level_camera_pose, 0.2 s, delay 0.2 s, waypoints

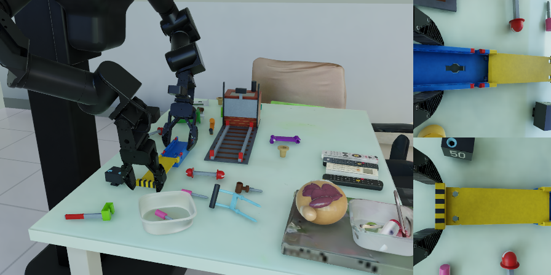R -173 535 964, 6 96 26, 97 1 -25, 68. L -101 534 1242, -13 87 -48, -97 -1 25, 68. Camera 556, 0 37 93, 100 0 0
R457634491506596526597501475068 L475633560487587452403499525068

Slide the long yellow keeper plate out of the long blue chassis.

R456634488506596526597501475027 L475633561486587452403498525027
